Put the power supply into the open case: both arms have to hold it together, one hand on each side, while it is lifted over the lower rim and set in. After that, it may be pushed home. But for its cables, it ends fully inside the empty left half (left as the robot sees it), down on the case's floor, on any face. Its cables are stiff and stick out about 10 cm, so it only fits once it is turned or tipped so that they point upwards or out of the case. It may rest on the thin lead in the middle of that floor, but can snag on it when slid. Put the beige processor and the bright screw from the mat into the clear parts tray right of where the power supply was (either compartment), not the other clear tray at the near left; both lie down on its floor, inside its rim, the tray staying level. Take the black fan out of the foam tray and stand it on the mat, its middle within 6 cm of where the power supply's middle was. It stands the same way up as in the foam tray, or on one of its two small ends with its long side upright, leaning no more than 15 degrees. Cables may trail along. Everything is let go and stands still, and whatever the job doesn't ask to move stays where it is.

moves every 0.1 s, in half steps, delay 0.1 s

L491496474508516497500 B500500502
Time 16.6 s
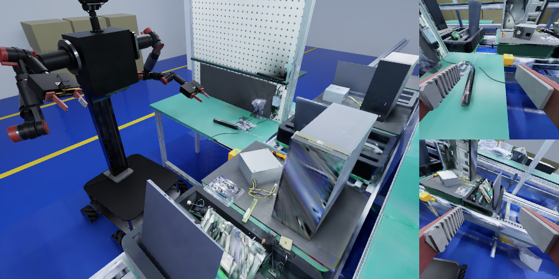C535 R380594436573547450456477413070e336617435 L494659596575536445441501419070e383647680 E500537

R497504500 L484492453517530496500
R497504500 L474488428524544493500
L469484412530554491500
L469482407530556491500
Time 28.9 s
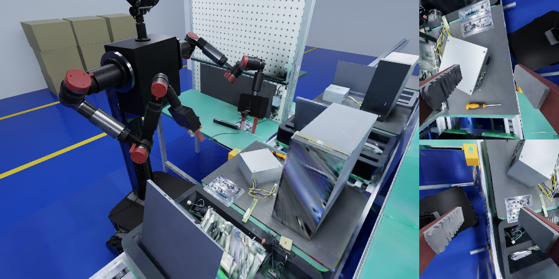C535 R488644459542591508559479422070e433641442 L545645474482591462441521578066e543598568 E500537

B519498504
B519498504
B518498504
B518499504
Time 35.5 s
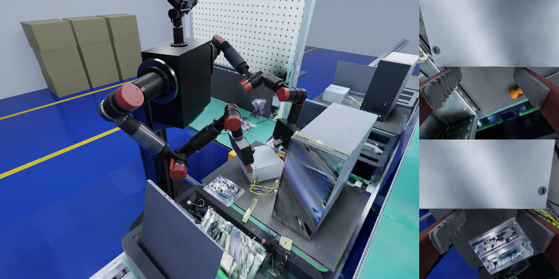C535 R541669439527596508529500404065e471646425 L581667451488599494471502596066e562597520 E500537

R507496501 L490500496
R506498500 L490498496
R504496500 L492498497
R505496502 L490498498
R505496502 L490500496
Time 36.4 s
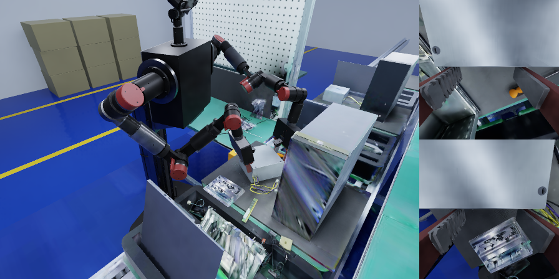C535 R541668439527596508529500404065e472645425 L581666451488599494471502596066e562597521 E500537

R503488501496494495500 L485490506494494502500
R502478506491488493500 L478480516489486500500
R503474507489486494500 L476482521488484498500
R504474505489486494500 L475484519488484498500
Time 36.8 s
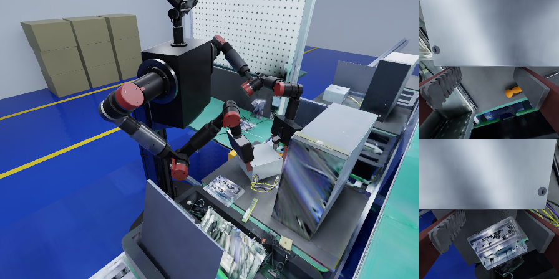C535 R540666439528596505534495406065e472645424 L580664454490599489466507594066e565605527 E500537

R512480503486484487500 L482484519484482494500
R520486502481482482500 L488486518480480489500
R516490502487488486500 L489494511486488493500
R516490502489488485500 L489492509485486491500e481550527
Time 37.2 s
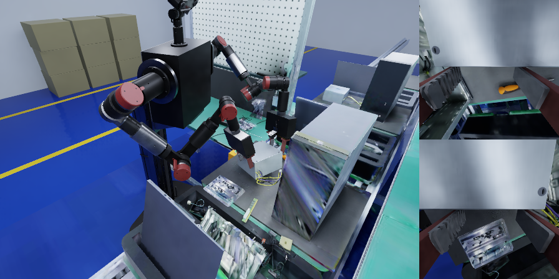C535 R542664439534594498544482412065e473646422 L579660459500597478456520587066e566617538 E500537

R522488501483484481500 L490486513479482487500e474564535
R517490504489490485500 L488494507484490494500
R518488506489488485500 L488494507484488492500
R523486503483482479500 L489486511479482485500
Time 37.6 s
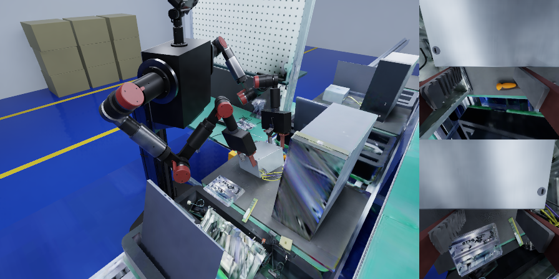C535 R544663438542591493550470419065e472647419 L579659462510595469450531581066e563625543 E500537

R526482504480480478500 L489488515476480484500
R526482504480480478500 L489488515476480484500e448562531
R526480506480480478500 L488488514476480484500e435564525
R525480507480480478500 L486490513474480485500
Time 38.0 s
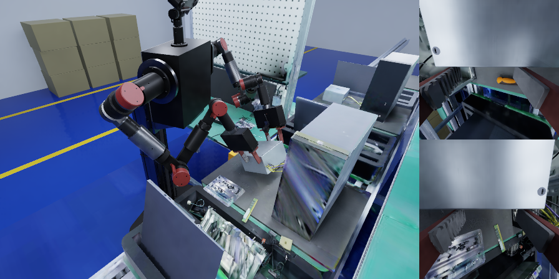C535 R549660437557581485556449434065e471649413 L579656467531585458445552565066e555637552 E500537

R525478509479478476500 L486490513476482484500
R525478509479478476500 L487490514476482484500e424552530
R525478509480478478500 L488490512475482482500e408556528
R524476511480478478500 L485492511475482482500
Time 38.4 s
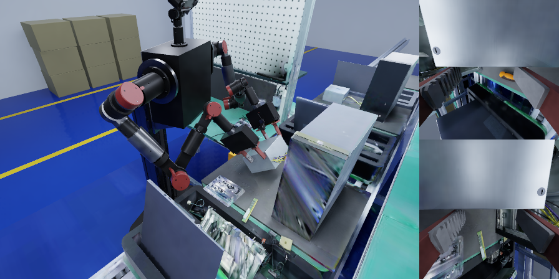C535 R554657437570569482555431453065e470650406 L578654471549572451445570546066e542648559 E500537

R523474514480478478500 L486492508475482482500
R523474514481478480500 L486492508475482482500e367540530
R524486511484488478500 L499500498480494483500
R524496510489500479500 L512506486484506483500
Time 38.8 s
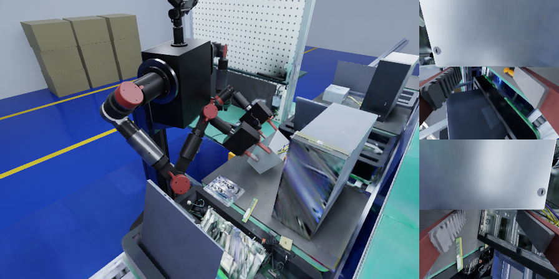C535 R559652437581555482550418473065e470650399 L577652475566555448451583526066e521656567 E500537

R520498511490502482500 L513506486487508484500e462508544
R518498512490502482500 L513506486487508484500e446508538
R520500511489502479500e469516519 L515506483484510483500
R518500512491500480500e461518527 L513504484487510484500
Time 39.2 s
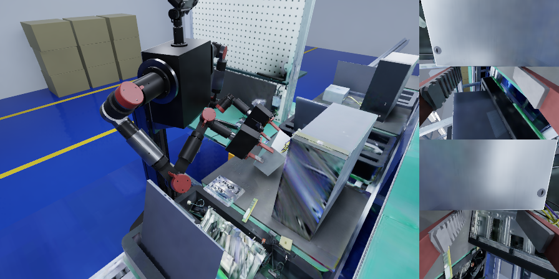C535 R563653436587542474537409480065e468650398 L582653473570540442464591519066e514658576 E500537

R516502513492500482500 L512506486489508483500e466502527
R520500511488502481500 L515504485486508482500e457502520
R519500514489502483500e474510531 L513504484487508484500
R519500514490500480500e464514537 L513502484486508482500
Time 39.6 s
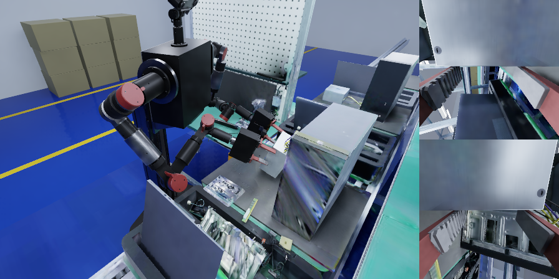C535 R567654435591527468524404487065e463653402 L587655472572526436476596512066e509658583 E500537

R521502513490502480500 L515502485485510480500
R518500512490500482500 L511502485489510483500
R519498514490500482500e485504530 L511500485488508481500
R521500513488502481500e480504541 L513500484487508479500e474500480
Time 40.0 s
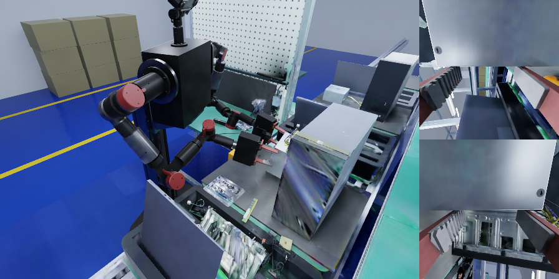C535 R571654435592512463511401496065e460654407 L593656471573511432489599504066e507658585 E500537

R519502514490502482500 L510504483490510482500
R515500511495502489500 L509502479495512489500
R513498510498502494500e489500537 L507498480498512494500
R511498511499502498500e479500543 L505498481498510496500
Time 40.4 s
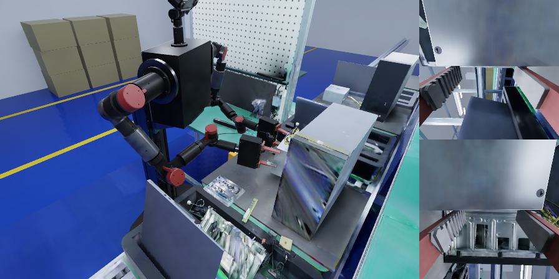C535 R573655435591501459502400502065e459654412 L597657470571499429499600498066e511657586 E500537

R509502511499502498500 L504500483499510498500
R512500512 L504500483499508498500
R511498511499500498500e491496530 L502500484497508499500
R508496510e485496537 L500500485498508501500
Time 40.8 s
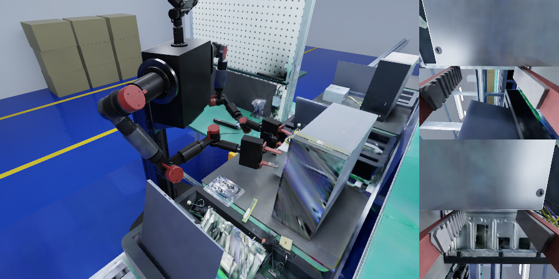C535 R575656434590499456500400502065e457654419 L600657468568497426501600497066e521656588 E500537

R507498512500500500500 L499500487500508500500
R509498511 L499500487498508501500
R509498511499500498500 L499500487497506499500
R506498510e495496524 L496498486499506498500
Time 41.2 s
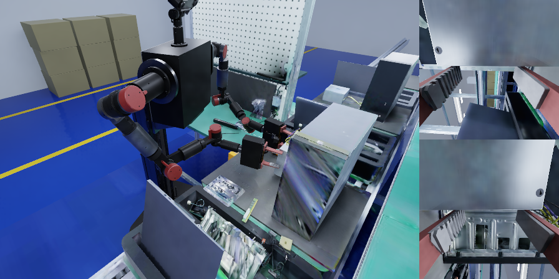C535 R576656434588499453500400503065e456653423 L602657467565496424501600496066e527655589 E500537

R507498512e489496526 L495498489500506500500
R507498512500498500500 L495500489500506500500
R507498512 L495500489
R506498510499498498500 L495498489
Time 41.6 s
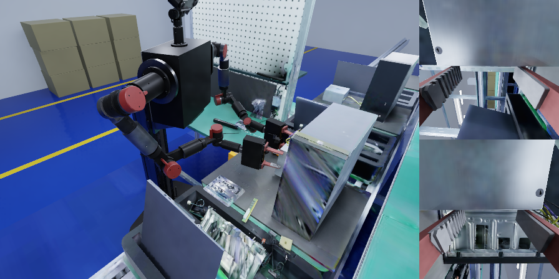C535 R577656434588498452499400503065e455653427 L603657466564496423502600496066e531653590 E500537

R505496511 L494500490498506501500
R505496511e496496517 L494500490498506501500e520492502
R506498510498498501500e497494519 L496500491
R507498512500500500500 L496500491
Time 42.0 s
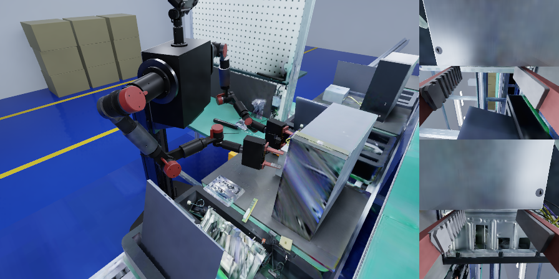C535 R577656433587497451499400503065e455652428 L604657466563495422502600495066e534652590 E500537

R507496512 L494500490498506501500
R506496510 L494498490498506501500
R506498510499498498500 L496498491
R505498511 L494500492
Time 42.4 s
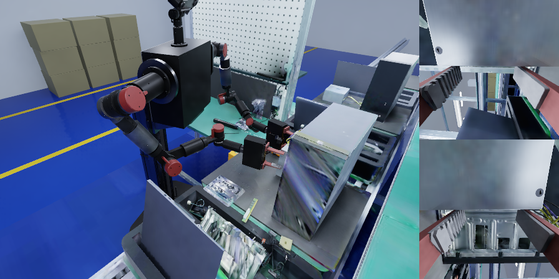C535 R578656433587497450499400504065e456651429 L605658465562495422502600495066e537651590 E500537

R505496511 L494500490498506501500
R506496510 L494498490
R505498511 L492498492
R505498511e498496512 L491500493
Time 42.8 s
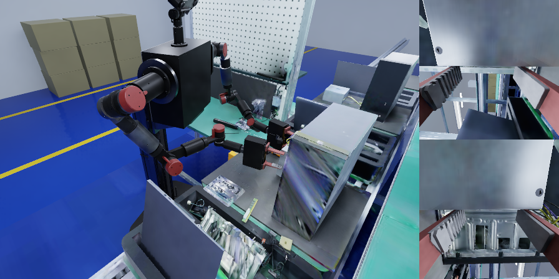C535 R578656433586497450499400504065e457651430 L606658465561494421503600495066e539650590 E500537

R505496511e496496512 L491498493
R503496512 L491498493
R503498512 L491498493
R505498513 L490500491
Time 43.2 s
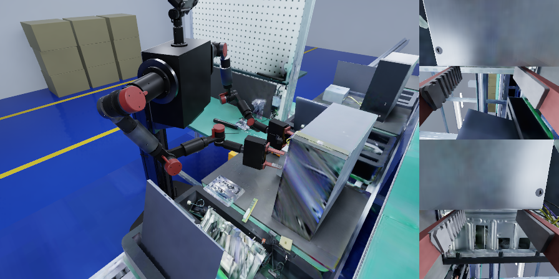C535 R578656433586497450499400504065e456651431 L606658465561494421503600495066e539650590 E500537

R505496511 L490500491
R505496511 L491498493
R505496511 L491498493
R505496511 L491500493
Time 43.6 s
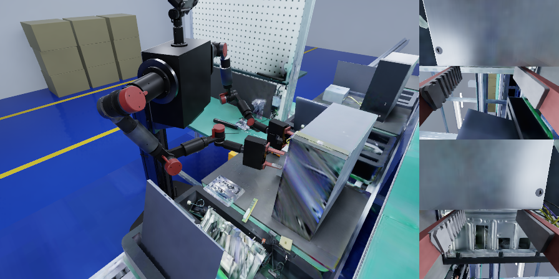C535 R578656433586497450499400504065e456651431 L606658465561494421503600495066e539650590 E500537

R503498512 L491498493
R503498512 L489498494
R513496505 L497500484
R522496495 L510500478
R524496490 L514498477
R525496492 L514496477
R525496492 L514498477
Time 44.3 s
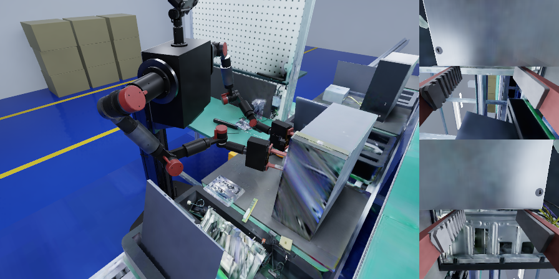C535 R582656431587497450499400504065e458651429 L609658462560494421502600495066e542649587 E500537

R524496490 L513498475
R526496489 L513496475
R518496497 L507496482
R517496495 L507496482
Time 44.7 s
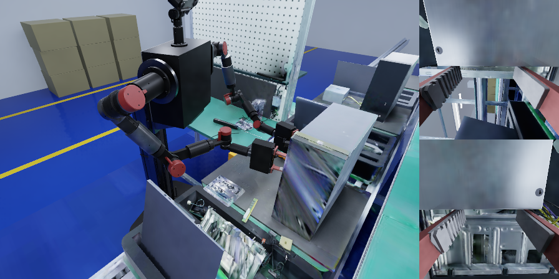C535 R586656427587497450499400504065e461650427 L614658458560494420502600495066e546648583 E500537

R520498491 L512498478
R524498490 L515496474
R524498490 L513498475
R523496488 L513496475
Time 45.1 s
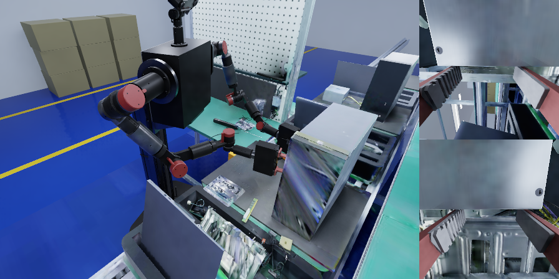C535 R590657424587497451499400504065e464650425 L617658455560495420502600495066e550646579 E500537

R523496488 L513496475
R526496489 L513496475
R518496497 L506496482
R516496496 L507496480
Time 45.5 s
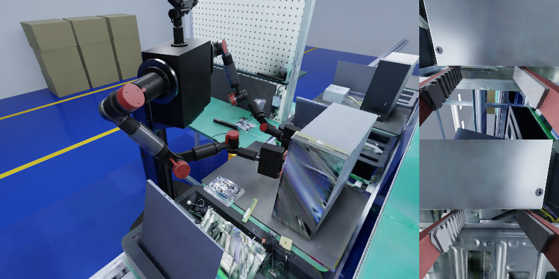C535 R594657420587497451499400504065e467649423 L621659451560495420502600495066e553644575 E500537

R520498491 L511498476
R524498490 L513496473
R524496490 L511496476
R520496491 L510496476
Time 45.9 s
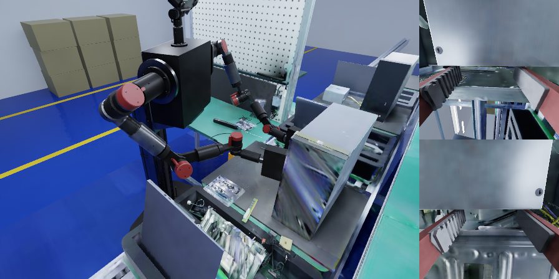C535 R597657416587498451499400504065e470648422 L625659448560495420502600495066e556641570 E500537

R519496494 L509496479e502494473
R518496497 L509496479e501496476
R518496497 L507496480
R516496497 L504494483
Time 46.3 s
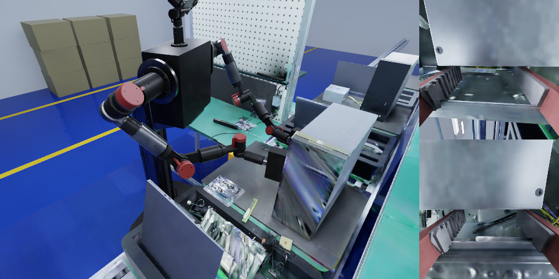C535 R600657413587498450500400504065e472647420 L628659444560495420502600495066e557640566 E500537

R510502504 L500500489
R503508507 L494508492
R502508510 L492508492
R504504509 L493506494
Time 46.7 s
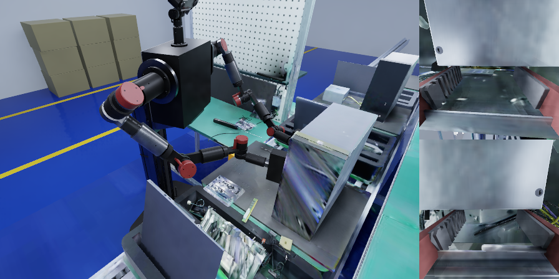C535 R602659412587498451500400504065e473647420 L629661443560495420501600495066e558638564 E500537

R504504509 L493506494
R504504509 L493504494
R504504509 L493504494
R504502509 L493502494500500500500
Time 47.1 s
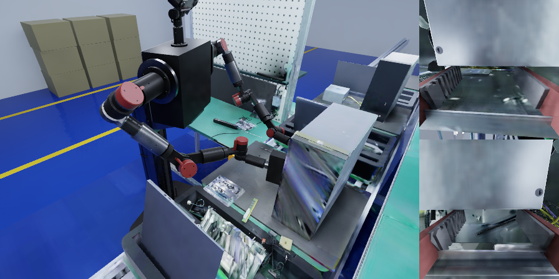C535 R602661412587498451499400504065e474646420 L629663444560495420501600495066e558638563 E500537

R504502509 L493502494
R504500509 L493502494
R504500509 L493502494
R504500509 L493502494
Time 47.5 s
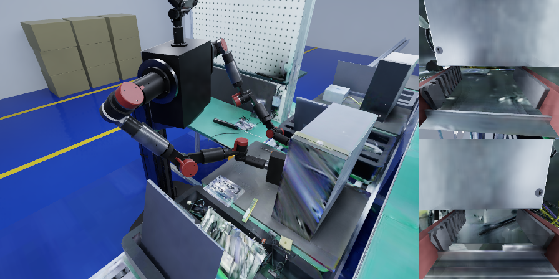C535 R602662412587498451499400504065e474646420 L629664444561495421502600495066e558638562 E500537

R504500509 L493500494
R504500509 L492500492
R502500510 L492502492
R502502510 L493502494
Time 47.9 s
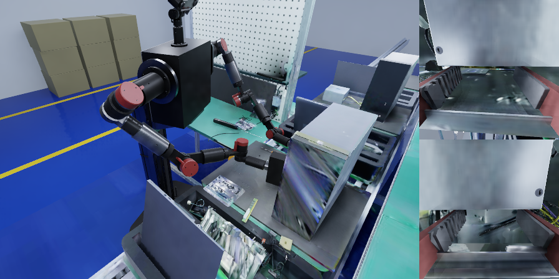C535 R602663412587497451499400504065e475646420 L629664444561495421502600495066e558638561 E500537

R505502511 L493502494
R504502509 L493502494
R504502509 L493502494
R504504509 L492504492
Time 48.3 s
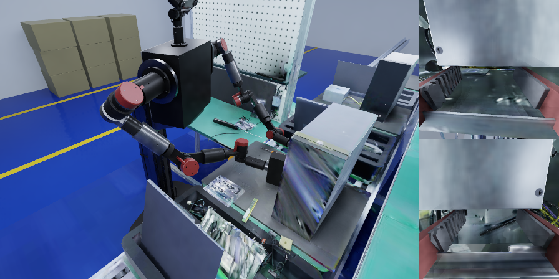C535 R602663412587497451498400504065e475646420 L629664443561494421503600495066e558638561 E500537

R502502510 L493502494
R502500510 L493500494e491506499
R504498509 L493500494
R504498509 L493502494
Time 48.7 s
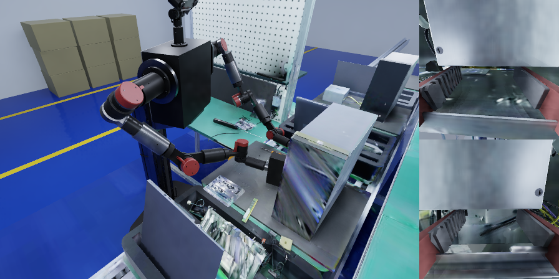C535 R602663412587496451498400504065e475645420 L630664443561494421504600495065e557638560 E500537

R502500510 L493500494
R502500510 L493500494
R504500509 L493500494
R504498509 L493500494
R502498510 L493502494
R502500510 L491500495
R504500509 L493500494
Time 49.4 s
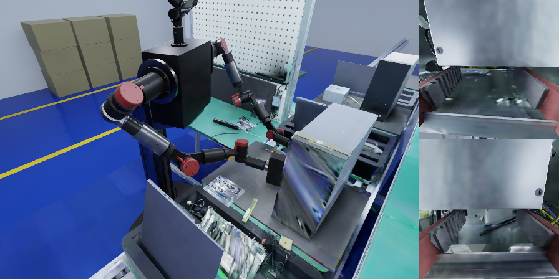C535 R602663412587496451498400504065e475645420 L630664443561494421503600495065e557638560 E500537

R504498509 L493502494
R504498509 L493500494
R502500510 L493500494
R498500505 L497500499
R493500499 L502500504
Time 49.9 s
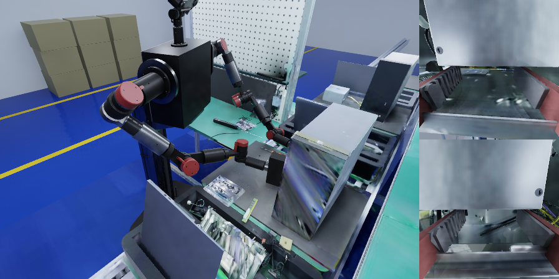C535 R602663412587496451498400504065e475646420 L630664443561494421503600495065e557638560 E500537

R490498498 L502500506
R486500497 L506500508
R481500506 L497502514
R475500513 L486502519
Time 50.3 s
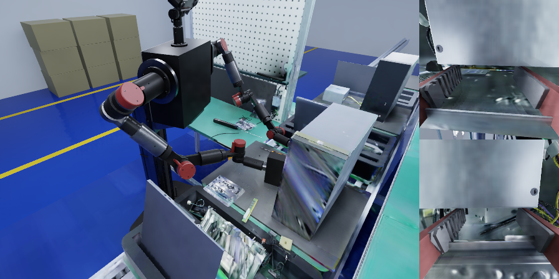C535 R600663413588496453498400503065e471648419 L629664444559494419502600494065e558638562 E500537

R462498518 L482502525
R452494525 L480502530
R432492524508502503500 L467498546
R415490525512504504500 L458494559
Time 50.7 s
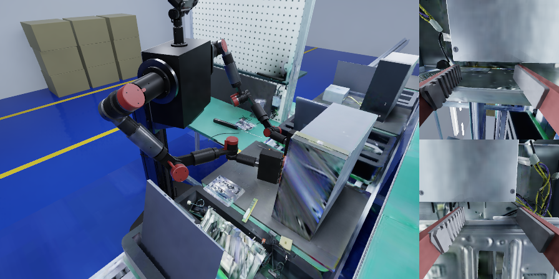C535 R593661417589496454497400503065e465651420 L625664448558493419502600494065e555641568 E500537

R424496499535508507500 L452498555507502517500
R438502476555512512500e439508521 L449498543513502531500
R444502465561514511500e453502522 L459494515513502536491
R467504479535508507500 L472506512509502531491
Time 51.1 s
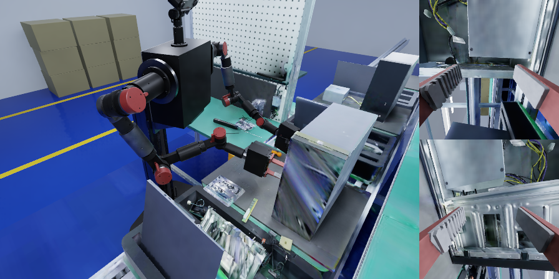C535 R578659418586512450502402480065e450654424 L616662458558504419493600500065e542650583 E500537

R468504476537508506500 L468502511508502536500
R478500483526506506500 L479506511511502526500
R469500478535510507500 L473504507514502533500e453484414
R455502469554512510500 L465502510519504546500
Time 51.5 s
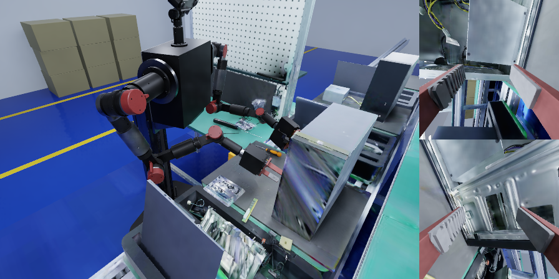C535 R571659412581530450505411455065e445654427 L610661459553522418472596507056e514656562 E500537

R445500462561514511500 L460496508523504551491
R446500464561514511500 L461494510523504551491
R449498465561514511500 L460492508523504549492
R450498464561516511500 L463494511524504546500e623484529
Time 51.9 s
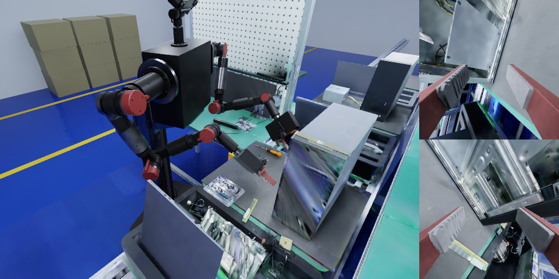C535 R559660404572559463505442419065e445652432 L600662461534555424435572523047e519650548 E500537

R459500463560516509500 L465494515524506546493e595464484
R467502462560514509500e565490479 L461490510522504552495
R475506452557516511495e575490466 L462492507522504552494
R483506444550520510495 L462494507521504550495e584448489
